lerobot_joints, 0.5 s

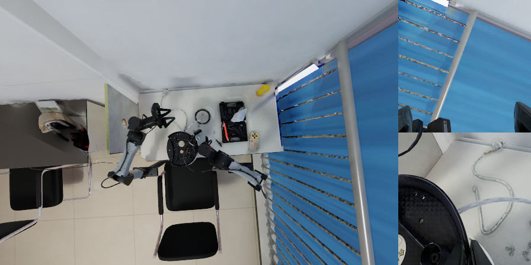R joints 58 91 97 -41 9 27, 267 -27 346, 56 61 -55, 55 -78 -30, 6. L joints -24 98 94 2 49 -112, 395 86 428, 29 -96 -2, 39 10 92, 76. Camera 249 -73 1207, 5 1 -100, -4 -100 -1
{"right_j1.pos": 57.6, "right_j2.pos": 90.7, "right_j3.pos": 97.3, "right_j4.pos": -40.9, "right_j5.pos": 8.7, "right_j6.pos": 27.0, "right_grip.pos": 6, "left_j1.pos": -23.7, "left_j2.pos": 98.1, "left_j3.pos": 94.1, "left_j4.pos": 2.2, "left_j5.pos": 49.3, "left_j6.pos": -112.1, "left_grip.pos": 77}

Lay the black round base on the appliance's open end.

{"right_j1.pos": 58.0, "right_j2.pos": 89.3, "right_j3.pos": 96.4, "right_j4.pos": -40.5, "right_j5.pos": 8.4, "right_j6.pos": 27.3, "right_grip.pos": 0, "left_j1.pos": -23.7, "left_j2.pos": 98.1, "left_j3.pos": 94.1, "left_j4.pos": 2.2, "left_j5.pos": 49.3, "left_j6.pos": -112.1, "left_grip.pos": 78}
